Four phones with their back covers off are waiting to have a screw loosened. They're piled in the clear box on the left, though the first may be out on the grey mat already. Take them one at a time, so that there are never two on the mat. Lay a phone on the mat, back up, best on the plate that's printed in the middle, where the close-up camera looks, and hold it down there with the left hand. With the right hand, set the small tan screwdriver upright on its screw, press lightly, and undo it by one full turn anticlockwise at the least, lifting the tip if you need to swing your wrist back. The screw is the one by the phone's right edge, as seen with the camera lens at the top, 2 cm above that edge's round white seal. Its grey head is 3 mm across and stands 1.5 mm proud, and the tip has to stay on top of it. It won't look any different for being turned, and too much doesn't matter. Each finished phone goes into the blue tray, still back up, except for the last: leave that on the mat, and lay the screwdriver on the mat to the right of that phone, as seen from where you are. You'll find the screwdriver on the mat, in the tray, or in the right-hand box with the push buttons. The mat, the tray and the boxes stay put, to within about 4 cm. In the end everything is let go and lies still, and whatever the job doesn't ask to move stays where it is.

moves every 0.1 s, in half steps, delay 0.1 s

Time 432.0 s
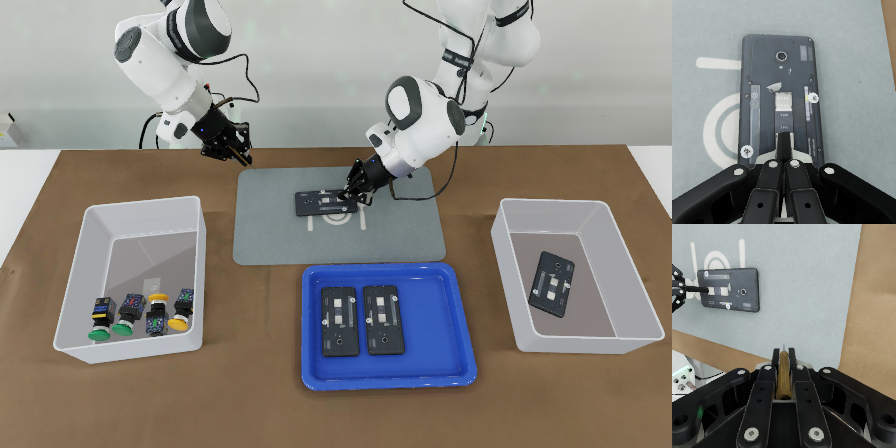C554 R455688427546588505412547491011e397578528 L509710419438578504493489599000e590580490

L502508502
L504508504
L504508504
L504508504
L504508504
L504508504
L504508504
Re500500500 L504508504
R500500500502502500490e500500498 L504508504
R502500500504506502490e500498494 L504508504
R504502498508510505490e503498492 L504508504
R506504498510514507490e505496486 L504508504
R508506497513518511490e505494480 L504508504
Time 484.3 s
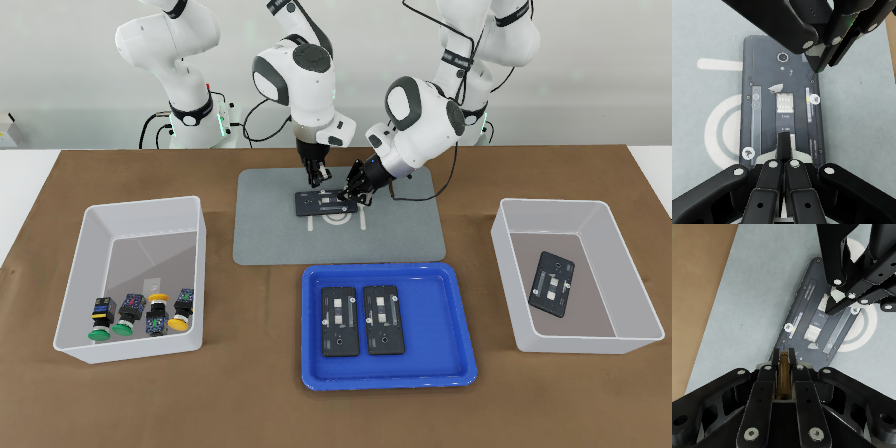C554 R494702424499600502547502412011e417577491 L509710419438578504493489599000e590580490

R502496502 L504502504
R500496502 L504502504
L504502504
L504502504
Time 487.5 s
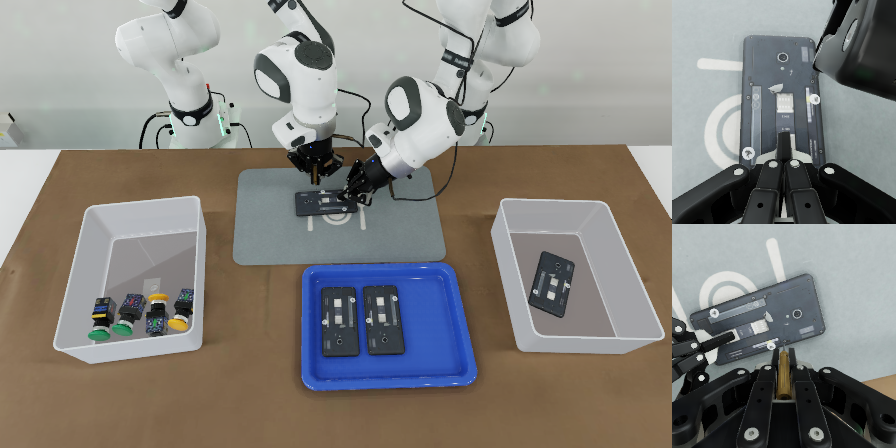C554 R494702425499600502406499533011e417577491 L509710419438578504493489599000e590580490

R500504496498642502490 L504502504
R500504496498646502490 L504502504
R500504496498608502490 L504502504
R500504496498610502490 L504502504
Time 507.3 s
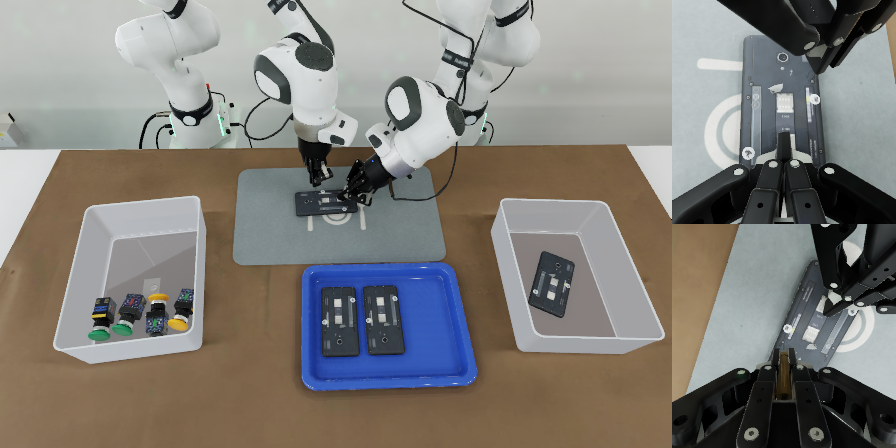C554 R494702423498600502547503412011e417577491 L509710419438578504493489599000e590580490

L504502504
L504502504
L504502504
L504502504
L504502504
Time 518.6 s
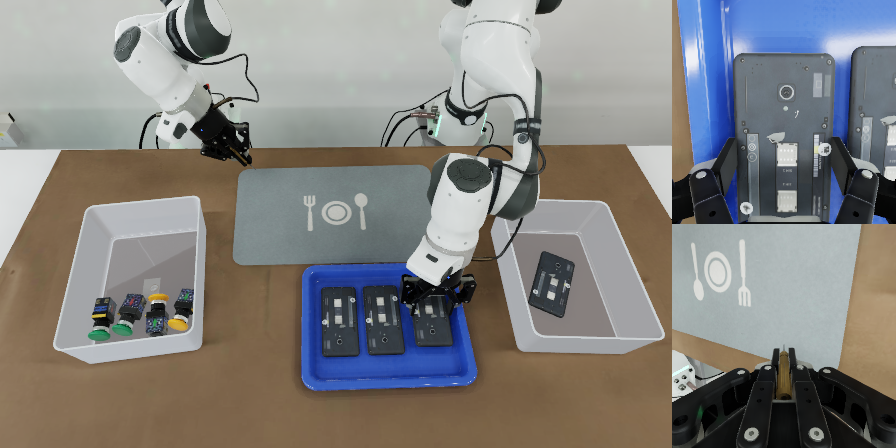C554 R455687427547588505412547491011e398578529 L555709341499597477400498498075e584597460

L493506485494498496490
L493508487494498496490
L493508489
L497508492
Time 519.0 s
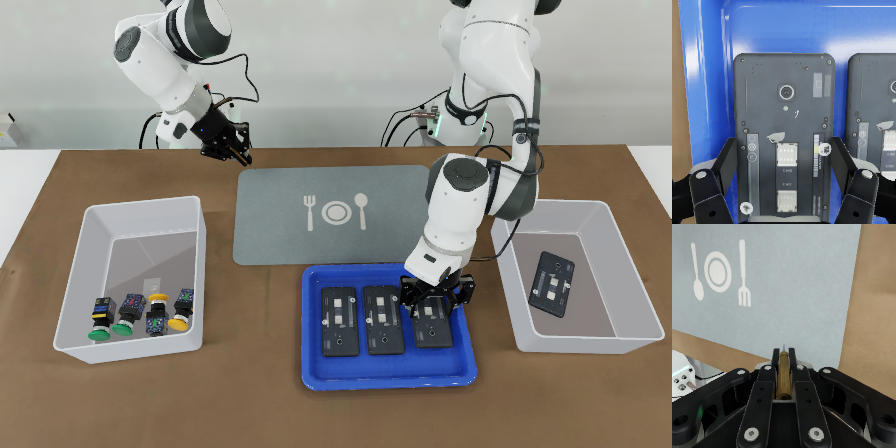C554 R455687427547588505412547491011e398578529 L554710340500597475400499497075e584598460

L500504494
L504500496
L504496498
L502496500
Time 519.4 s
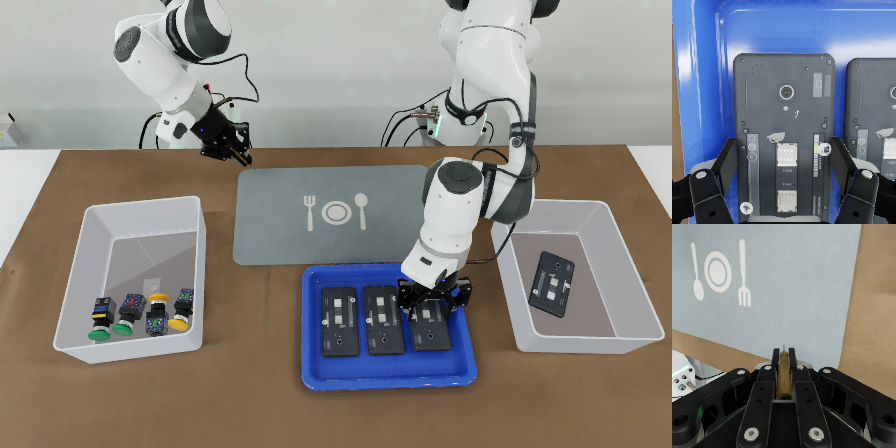C554 R455687427547588505412547491011e398578529 L554710339501597474400500497075e583599459

hold
L500498504
L500498504
L500498504
L500498504
L500498504
L500498504
L502508504
L502518504
L502524504
L502530504
L500530502
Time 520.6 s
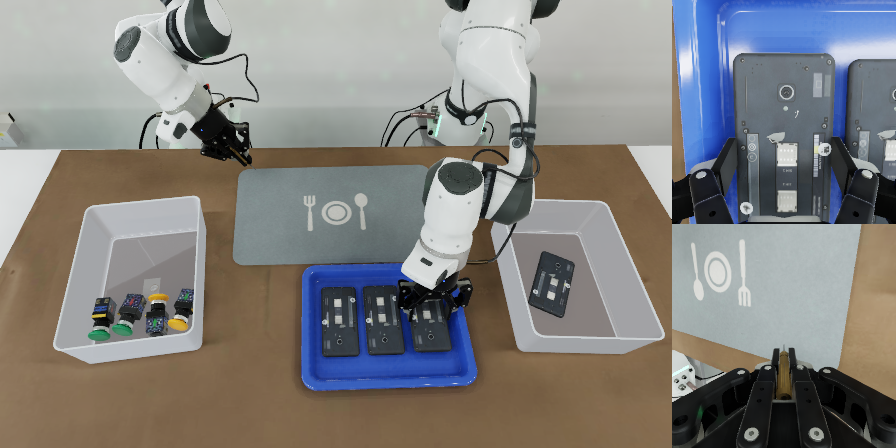C554 R455687427547588505412547491011e398578529 L554711339501597474400500497075e583599459

L500526502
L500520502
L500514502
L500510502500500500514
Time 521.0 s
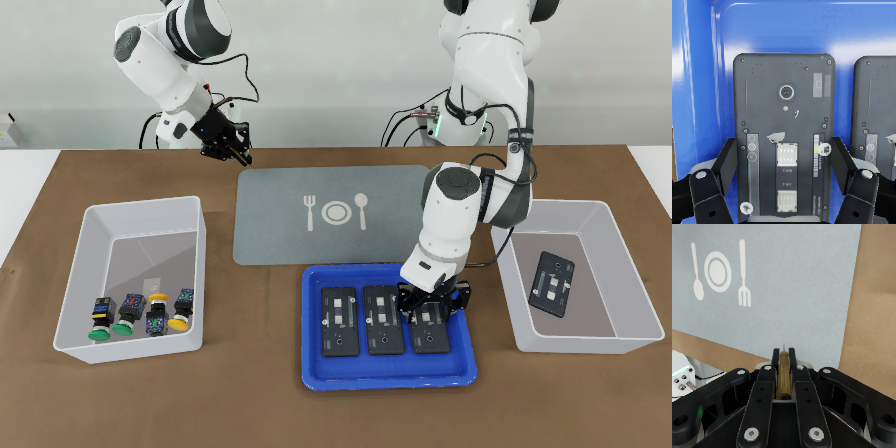C554 R455687427547588505412547491011e398578529 L554714339501597475400500497075e582600458

L500508502500500500506
L500508502500500500506
L500506502
L500506502
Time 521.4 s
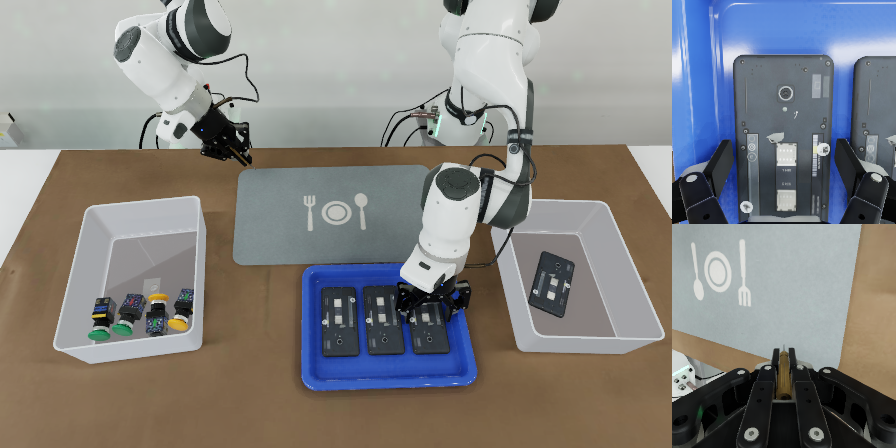C554 R455687427547588505412547491011e398578529 L554714339501597474400500497081e582600458

L500506502
L500504502
hold
hold
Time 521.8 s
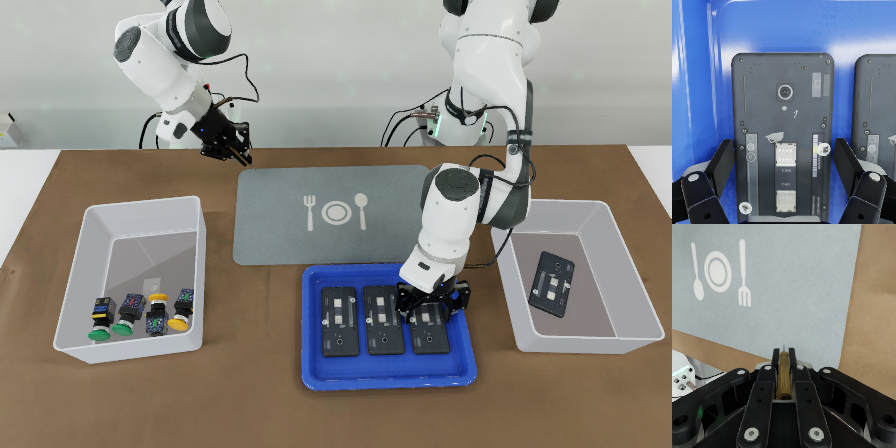C554 R455687427547588505412547491011e398578529 L553715339501597474400500497081e582599458

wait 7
L502474500
L502448500
L506396502500500500507
L510346507500500500507
L536320525502500500506
L561312541
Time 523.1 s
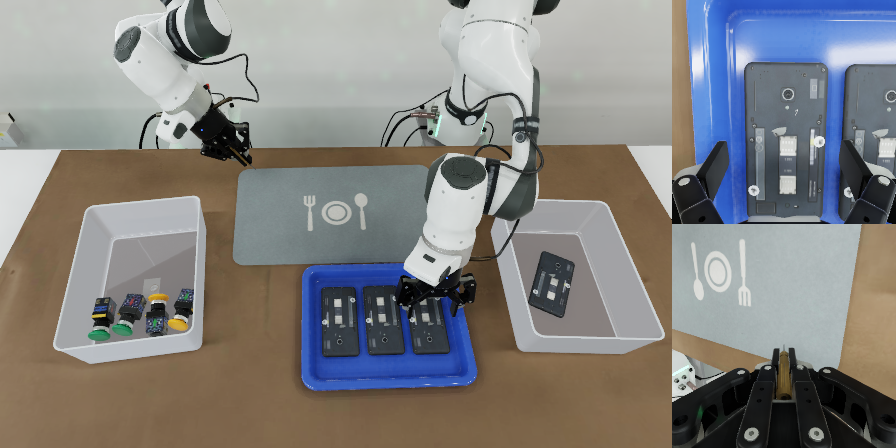C554 R455687427547588505412547491011e398578529 L554704339501596474400500496087e584596461

L596334555504508498500
L619358569506512498500
L643402575510524497500
L657434576516532497500
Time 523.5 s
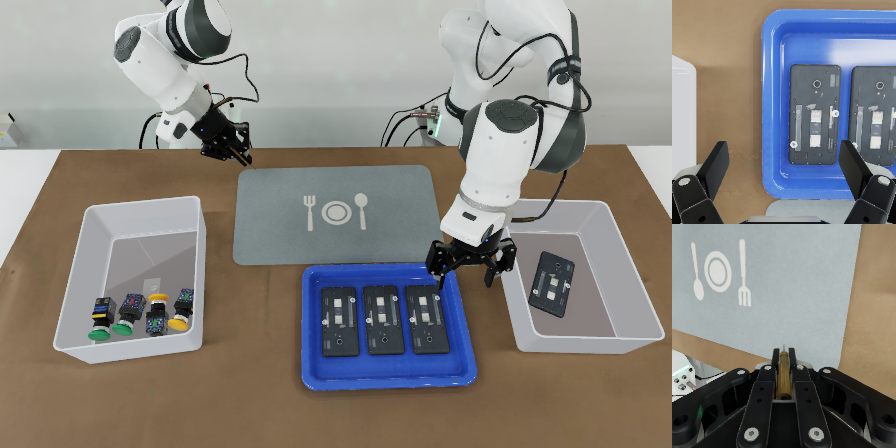C554 R455687427547588505412547491011e398578529 L570679344502597475400501497087e592586473

L663466572520540497500
L662488566522544500500
L656498560524548502500
L650502555524550504500
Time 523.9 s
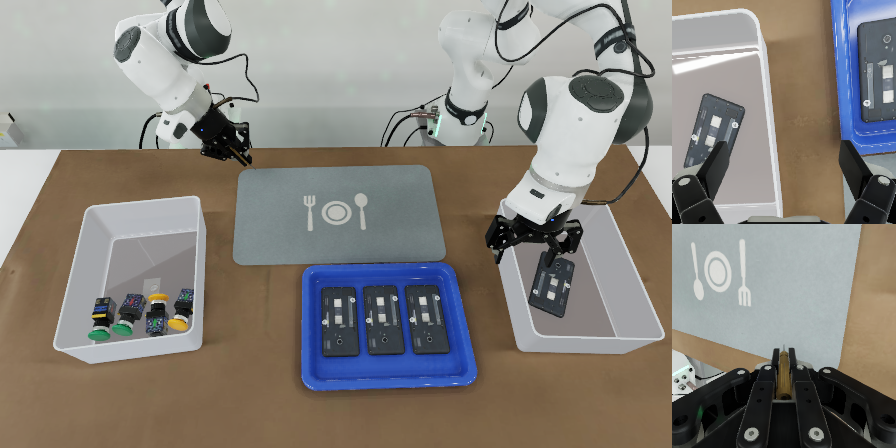C554 R455687427547588505412547491011e398578529 L595676352503599484401505514087e600582479

L643508551524550504500
L637512546524548506500
L602538532518538505500
L571566517514530507500
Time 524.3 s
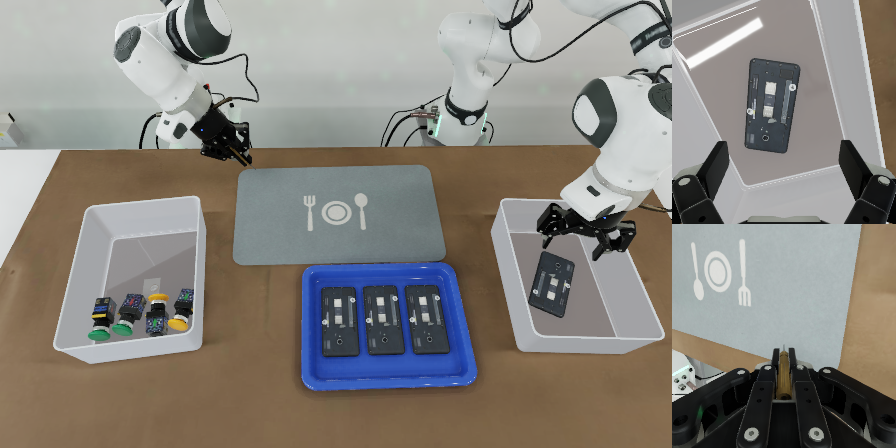C554 R455687427547588505412547491011e398578529 L621679361503600496407504535087e604582478

L528596500508520507500
L500618494504514506500
L487624489500510506500
L483620489497508508500
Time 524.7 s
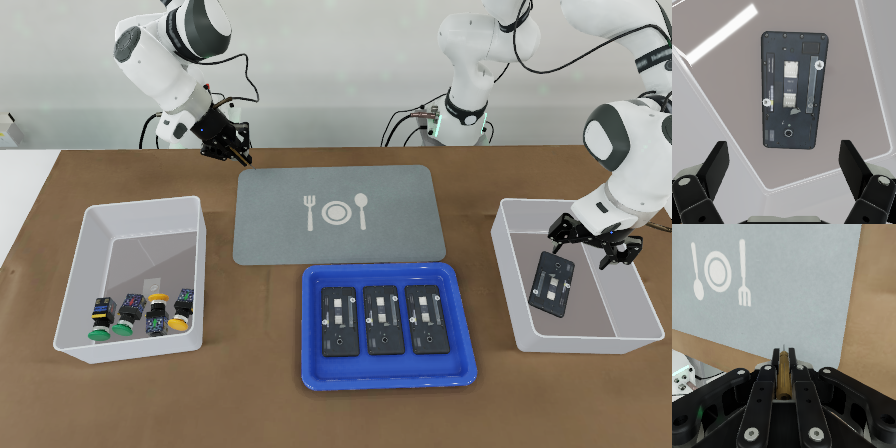C554 R455687427547588505412547491011e398578529 L629696363503600502410502543087e605586472

L483590491497506508500
L485562489497506508500
L487528489497506508500
L487504489495506508500
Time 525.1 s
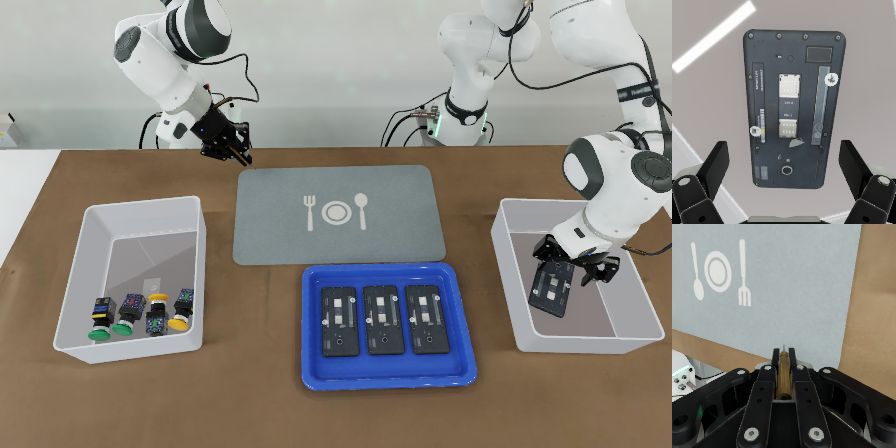C554 R455687427547588505412547491011e398578529 L629710363504600502410502544087e604589466

L487492489495504510500
L487488489495504510500
L487488491495504510500
L487488491495504508500
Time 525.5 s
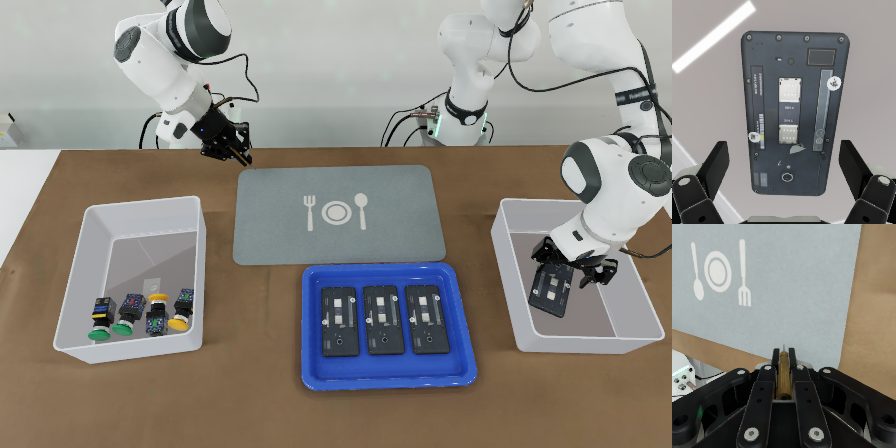C554 R455687427547588505412547491011e398578529 L628710363503600502410502544087e604590466

L489488491498504506500
L492488493
L494490496
L498492498
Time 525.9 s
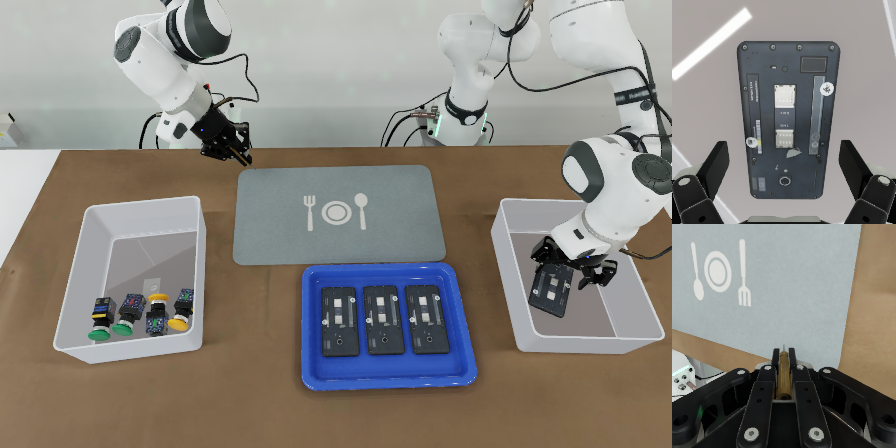C554 R455687427547588505412547491011e398578529 L627709362500600500411500546087e604589466

hold
hold
hold
hold
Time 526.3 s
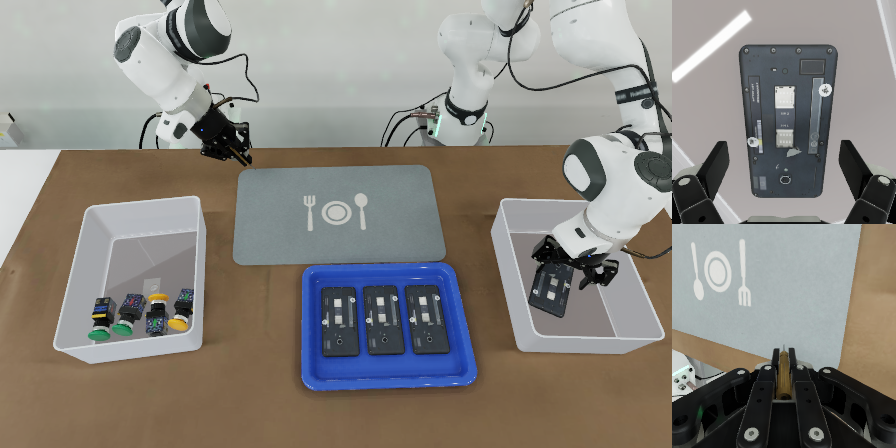C554 R455687427547588505412547491011e398578529 L627709362500600500411500546087e605589466

hold
hold
hold
L500508500
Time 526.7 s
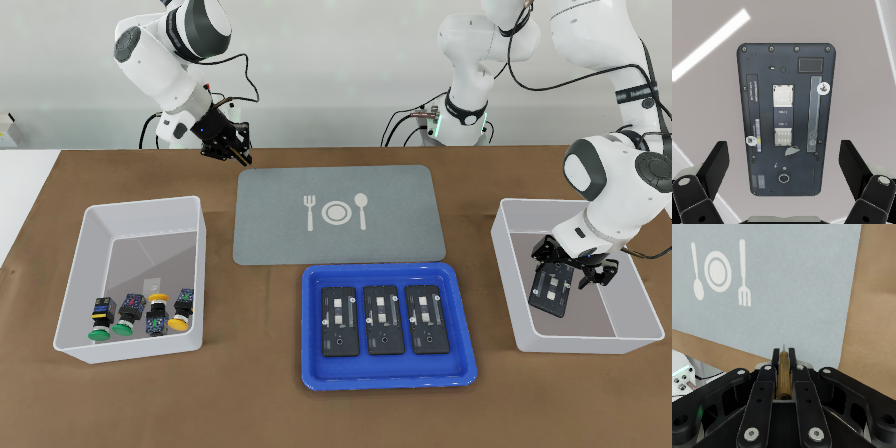C554 R455687427547588505412547491011e398578529 L627709362500600501411500546087e605589466

L500514500
L500520498
L500526498
L502532498
L502536498
L502534496
L502534494
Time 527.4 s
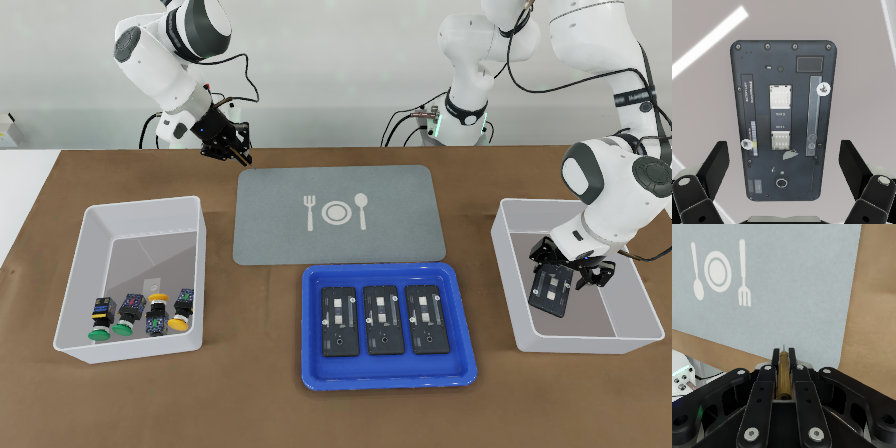C554 R455687427547588505412547491011e398578529 L627712363500600502411499546087e604590465

L502526494
L502520494
L502516494
L502512494
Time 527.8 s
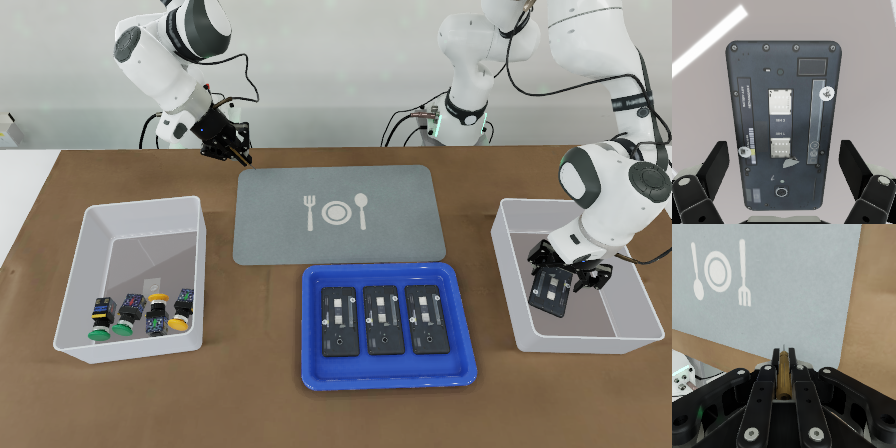C554 R455687427547588505412547491011e398578529 L627713363500600502411499546087e604591464

L502512494
L502512496
L502510500
L500506502
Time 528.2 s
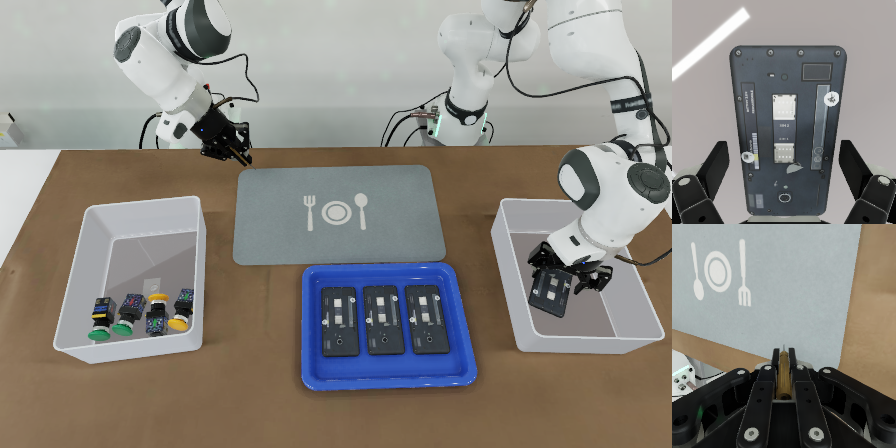C554 R455687427547588505412547491011e398578529 L627715361500600501411500546087e604591463

hold
hold
hold
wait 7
L500496502500500502460
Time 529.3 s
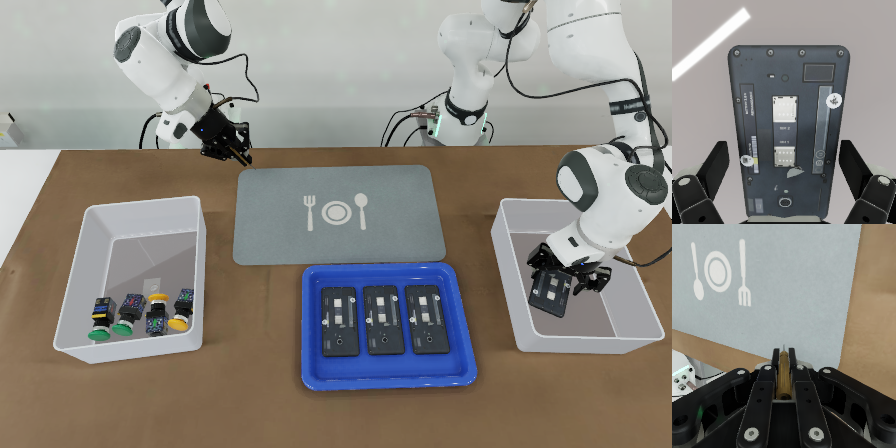C554 R455687427547588505412547491011e398578529 L627715362500600501411500546087e604591463

L500496502500500502460
L500498502500500500460
L500500504500500500460
L500498502500500500460
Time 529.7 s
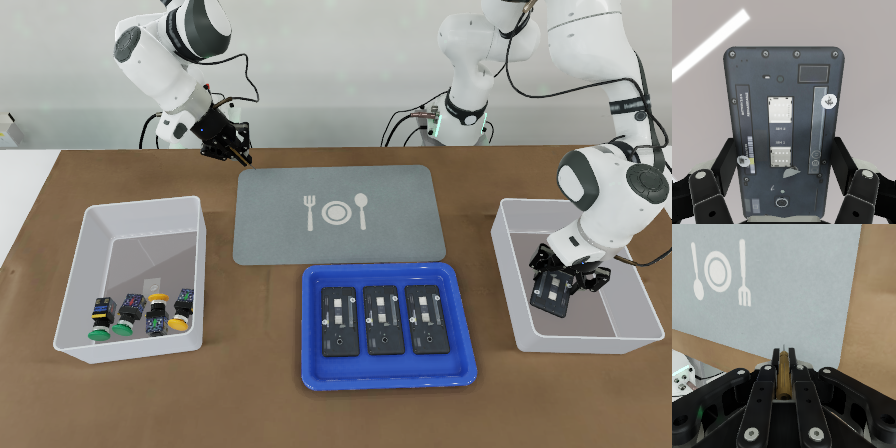C554 R455687427547588505412547491011e398578529 L627715362500600501411500546075e604591463

L500498502500500500460
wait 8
L500472500
L500444500
L500390500
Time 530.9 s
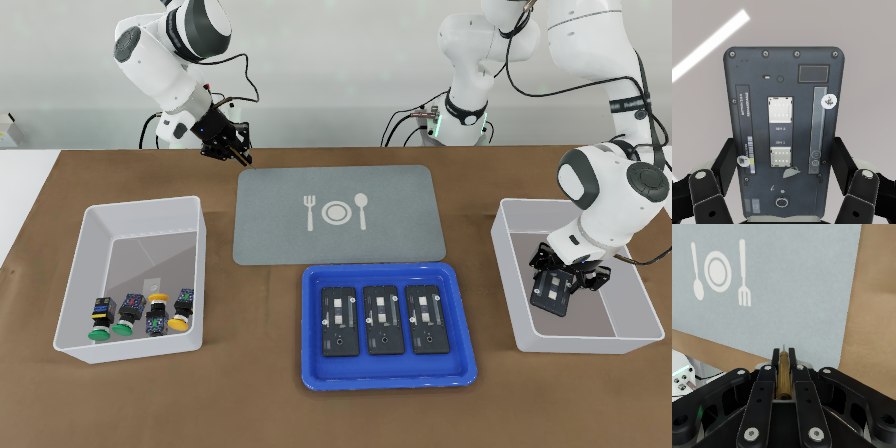C554 R455687427547588505412547491011e398578529 L627713362499600500411500546075e605590466

L502346502
L506314502
L508302503502498494490
L473330518503478492490
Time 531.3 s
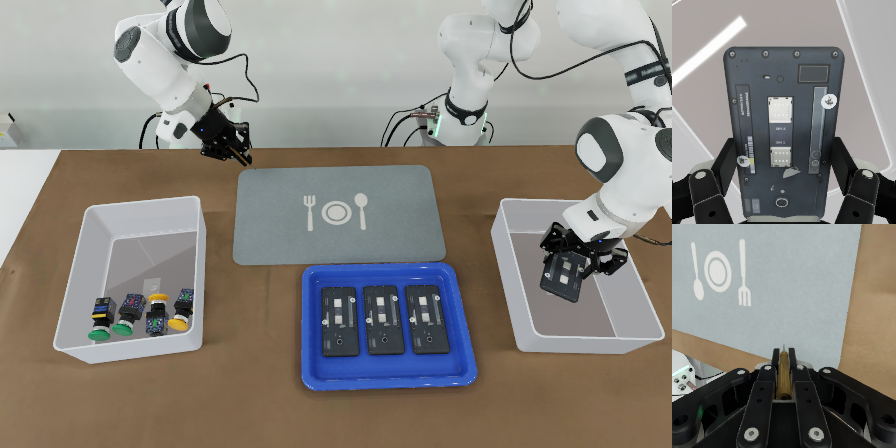C554 R455687427547588505412547491011e398578529 L625693362497600499412497547075e605585473

L435362533505458492490
L388424550505438492490
L357470562505426492490
L342502573505420492490
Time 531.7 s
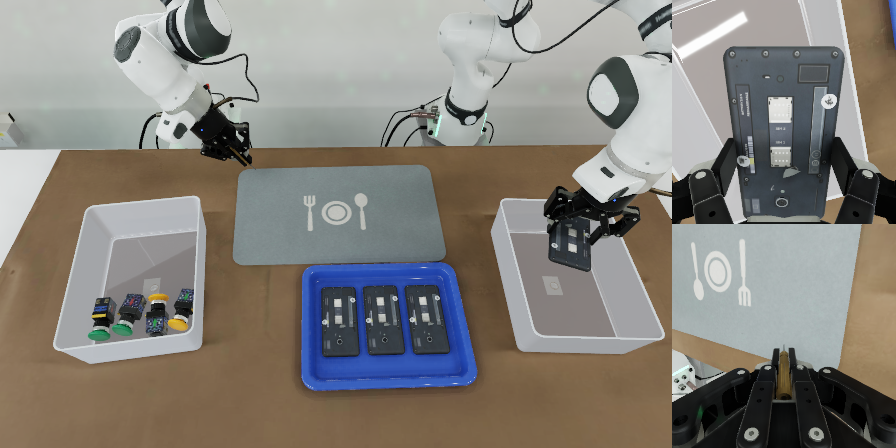C554 R455687427547588505412547491011e398578529 L611671367496600499403497523075e605580485

L339516582505416492490
L345514583503416492490
L350510579501414492490
L352512577498416494490
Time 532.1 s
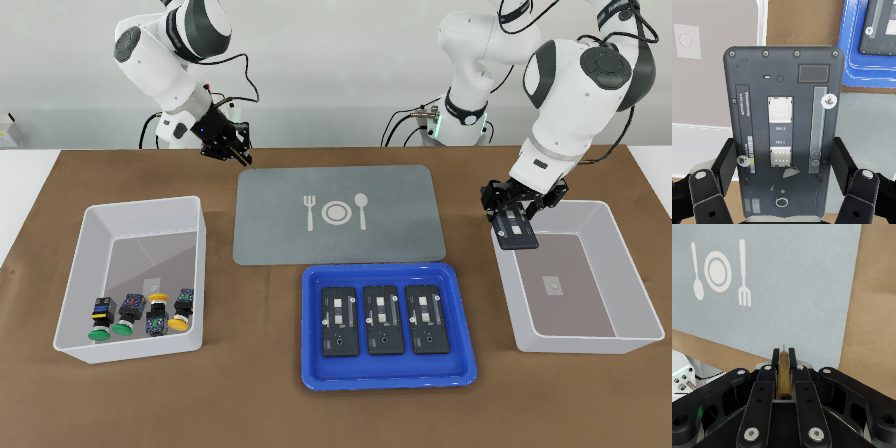C554 R455687427547588505412547491011e398578529 L584673379497600502402498481075e603577494

L354516573496414494490
L356528572496416494490
L356538570497416492490
L359550566499418492490
